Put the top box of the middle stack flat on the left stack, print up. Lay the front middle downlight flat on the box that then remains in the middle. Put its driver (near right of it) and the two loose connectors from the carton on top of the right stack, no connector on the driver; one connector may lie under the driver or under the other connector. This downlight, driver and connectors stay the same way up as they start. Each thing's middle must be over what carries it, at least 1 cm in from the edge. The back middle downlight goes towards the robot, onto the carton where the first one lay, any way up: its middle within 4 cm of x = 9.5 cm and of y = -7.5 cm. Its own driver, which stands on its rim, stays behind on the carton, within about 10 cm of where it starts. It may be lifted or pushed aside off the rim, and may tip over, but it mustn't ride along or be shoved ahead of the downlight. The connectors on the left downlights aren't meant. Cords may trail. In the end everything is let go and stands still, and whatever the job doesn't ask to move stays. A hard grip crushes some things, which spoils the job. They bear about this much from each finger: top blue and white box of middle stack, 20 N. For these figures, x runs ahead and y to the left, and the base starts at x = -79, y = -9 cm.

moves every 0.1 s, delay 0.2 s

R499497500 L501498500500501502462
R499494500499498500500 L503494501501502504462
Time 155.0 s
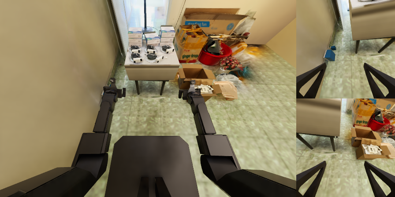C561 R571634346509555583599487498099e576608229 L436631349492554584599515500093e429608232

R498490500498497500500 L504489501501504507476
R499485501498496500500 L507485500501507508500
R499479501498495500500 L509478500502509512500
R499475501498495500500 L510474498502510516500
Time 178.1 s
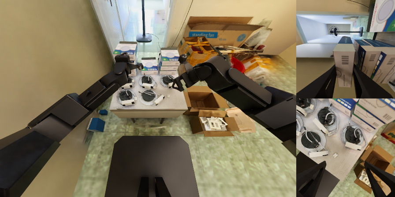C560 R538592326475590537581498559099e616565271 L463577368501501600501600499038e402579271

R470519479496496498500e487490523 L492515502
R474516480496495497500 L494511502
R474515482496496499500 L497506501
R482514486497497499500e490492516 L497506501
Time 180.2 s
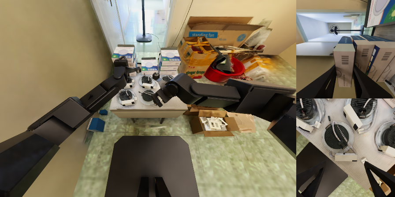C560 R514604311477594525573500568099e600558291 L460582369499501600500600499038e402580269

R503501501
R502501500
hold
hold
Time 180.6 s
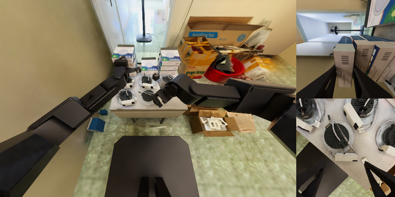C560 R514604311477594525574500568099e600558291 L460582369499501600500600499038e402580269

hold
L500500500500500500540
L500500500500500500540
R500508502500499500500 L501501490499500500540
R499515505e499495503 L500502479499500500530
R501522504499500499500e498498503 L500500466498501499518
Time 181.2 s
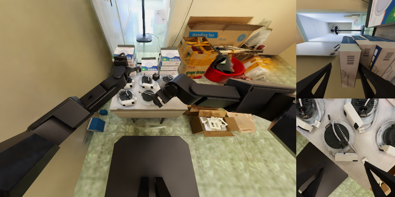C560 R514604311475593526573500569099e600558291 L460582369499501600500600499082e401580267

R504523507 L499497461496502498507
R503517505 L500493471498502498500
R503517502 L498490476495502496500
R501519498 L494491479490501495500
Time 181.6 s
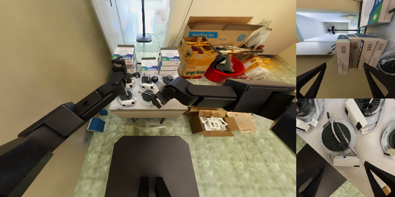C560 R514609313475593526572500569099e600557292 L459585357500507600501600493098e396580262

R502519497 L492486481494501497500
R501514497 L494486485496501496500
R500509498 L496492486495501496500
R500507498 L496492487496500498500
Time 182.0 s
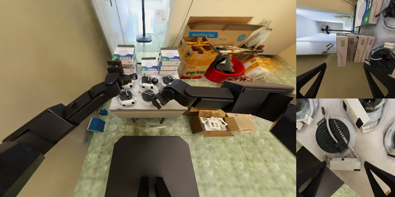C560 R514613313476594525572500569099e600559291 L457584351502522598508597478098e392578259

R500507497 L495492489497500498500
R500507497 L497492491498501498500
R499505498 L496494491498501499500
R500503500 L496494491498500498500
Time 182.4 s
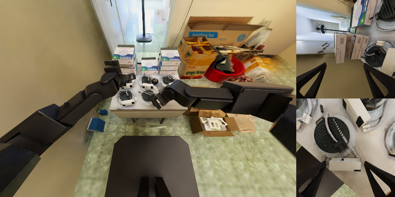C560 R514614313476594525572500569099e600559291 L456584347503529596510595471098e389576257

L496493491497500498500
L498494494
L498492497
L499493498
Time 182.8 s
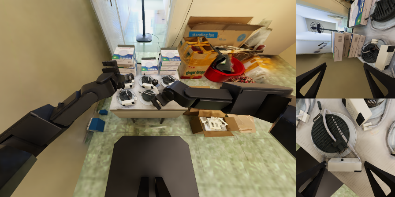C560 R514615313476594525573500569099e600560291 L454584344504534594512593466098e388575256

L499493498
L499494499
L499494499
L499496499
L499497499
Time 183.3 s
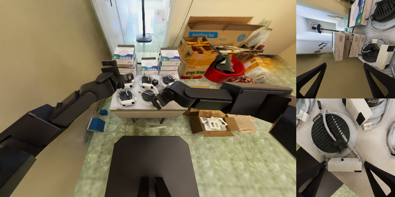C560 R514615313476594525573500569099e600560291 L454583344504533594512593467098e387575256

hold
hold
hold
hold
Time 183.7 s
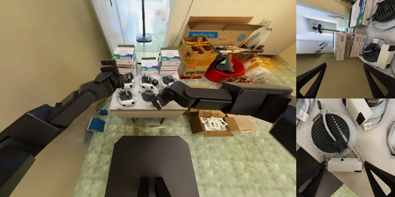C560 R514615313476594525573500569099e600560291 L454582344504533594512594467098e387575256

R500500500500500500495
R500500500500500500495
R500500500500500500490
R500500500500500500490
R500500500500500500490
R500500500500500500490
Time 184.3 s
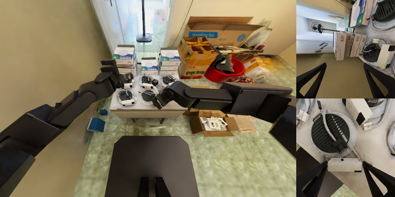C560 R514615313476594525573500569086e600560291 L454582344504533594512594467098e387575255

R500500500500500500490
R500500500500500500490
R500500500500500500490
R499500500500499500490
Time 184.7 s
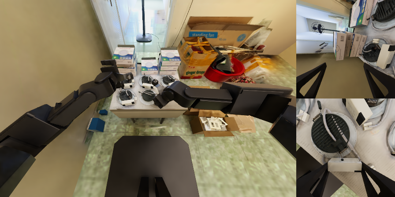C560 R514615313476594525573500569071e600560291 L454582344504533594512594467098e387575255

R500500500500500500495
R500500500500500500495
R500500500500500500495
R500500500500500500505
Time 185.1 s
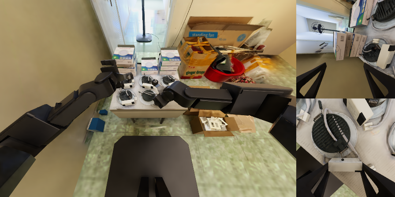C560 R514615313476594525572500569071e600560291 L454582344504533594512594467098e387575255

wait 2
R500489500
R500478500
R500467507 L502501499499500499500
R498456516502500502500 L504502498497500499500
R500458519503501502500 L505503498497500498500
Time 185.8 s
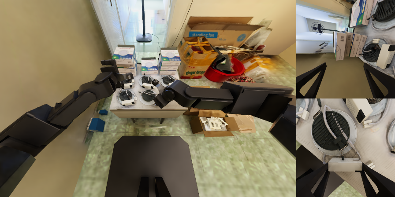C560 R515611312478595522573501569071e600557292 L454582344504533594512594467098e387575255

R502467524503502501500 L509501498496500497500
R505474529502503501500e504473508 L512503496494500496500
R508474537502504501500e504471509 L517501496494501495500
R510481531503504499500 L513498498497502495500
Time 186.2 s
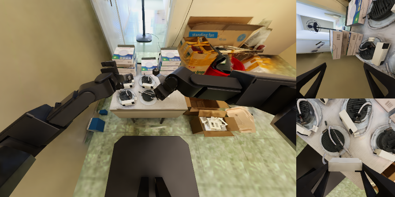C560 R515598320476594523574502568071e600550295 L455586341503542591514590458098e388575256

R511484528502505499500 L514497499496501495500
R509482529501504500500 L516502495491500494500
R510474539502505500500 L523501495490501493500
R508478530502505500500e501476506 L516498498495501495500
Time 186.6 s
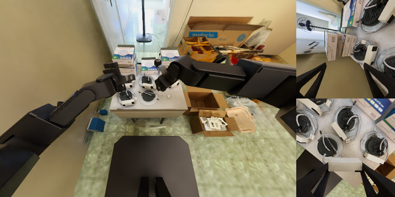C560 R517594328478595524576501566071e601543297 L458588339505550586519584450098e390576257

R507481528502505501500e500476506 L515498499495501495500
R508481530502503499500 L516503495491500494500
R511479537501505499500 L522502495490500493500
R507484526501504500500 L516501499494500495500
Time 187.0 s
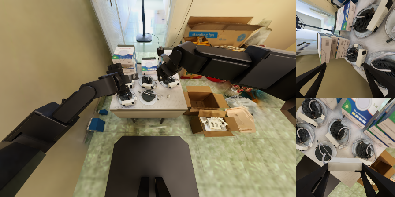C560 R520587339479594526579501562071e601537298 L463590336508560579524576440098e393578259

R505483527502504501500 L514501500495500496500
R503482530501503501500e493481507 L515505497490500495500
R505477540501505500500e490477509 L520505496489500493500
R505481531503503499500 L513502502494499495500
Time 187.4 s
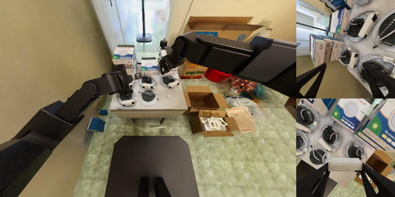C560 R523584348479595525582502558071e600532300 L469591332513569571528566430098e396581262

R504492527501503500500 L512505500493499496500
R504495530500503500500 L514507498489499495500e506497512
R506494539500506500500 L519507497488500493500e508496515
R504490529501504501500 L513506499493501497500
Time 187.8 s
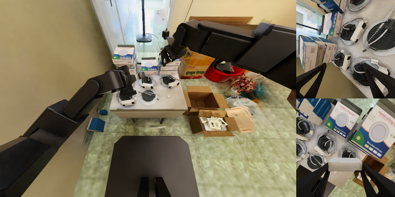C560 R526581360482595527583500555071e598528302 L474593330517576562534555423098e399582264

R504490530502504501500 L514509497492500497500
R504493534501504501500e484488508 L519511493489500496500
R505493541501506501500e478488511 L523511493487501494500e507493517
R507492529502504499500 L516508497492501496500e499486517
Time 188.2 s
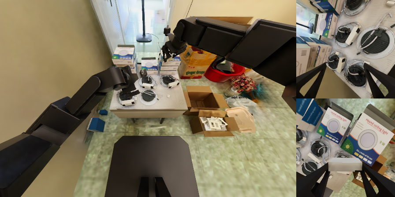C560 R528581371482594528586501551071e593527304 L478595328521582553536544418098e401581267

R507496528501504500500 L509507499493501500500
R506497533501504500500 L510512495488500497500
R506496538501506500500 L516512494488500496500
R505493526501504500500 L514508497492500497500e500487516
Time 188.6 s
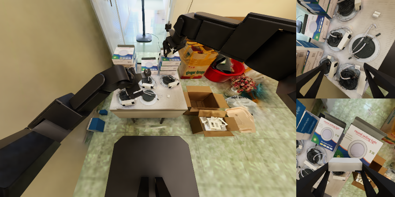C560 R531581384484594529588500547071e586525307 L483597325527588540538528412098e402578272

R505496521501504500500 L517508495491500496500e499482519
R504500520501503500500 L510509495490501499500
R502501520501503500500 L511510496490500497500
R501499513 L510509498493500498500e501489512
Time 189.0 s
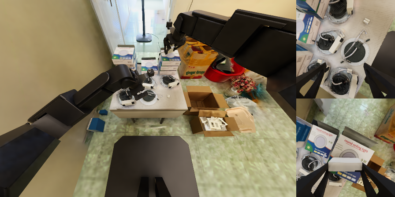C560 R533582391486594530590500544071e580524310 L488599322533590530540516410098e403575276

R501501507 L511507498495500498500e500485515
R499503504 L505505499497501501500
R497506503 L501506500496500500500
R495506502 L503507499495500500500e498487510
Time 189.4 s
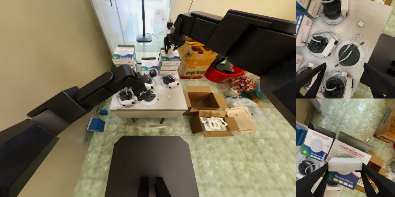C560 R534584395486594531591500542071e576525311 L492600320536590523540508409098e403572279

R495508500 L503507500496499500500e498483513
R496509499 L500505502
R497507499 L501506500496500500500
R497504499 L505506498495500499500
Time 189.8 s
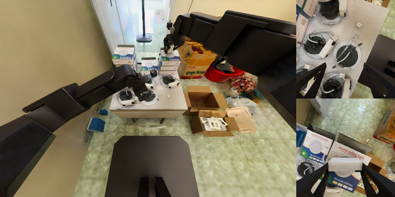C560 R534585395486594532591500542071e575525311 L493601320537591521541505409098e402569281

R496502499 L503506501497499500500e501490509
R495502499 L502505501e500490508
R495502499 L499503502
R495502499 L498503503
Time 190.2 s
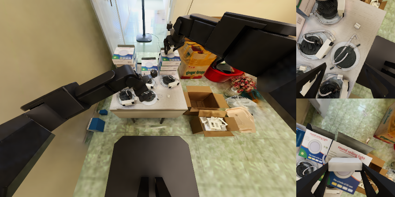C560 R534586395486594531591500542071e575526311 L495602319538591517540500408098e402567282

R496501499 L499503502
L499503502
L499503502
L499502502
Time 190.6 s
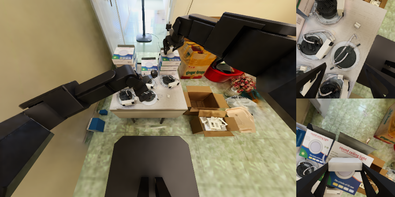C560 R533586395486594531591500542071e574526311 L494602319538591517540500409098e402566283

hold
hold
hold
hold
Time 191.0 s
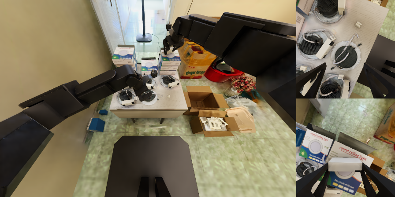C560 R533586395486594531591499542071e574526311 L494603319537591517541500409098e402566283

R500501500499500500520
R500501500499500500520
R503489497500501500513 L505507501
R505478493 L510514503e508496509
R507470485501494501500 L511523503e510499509
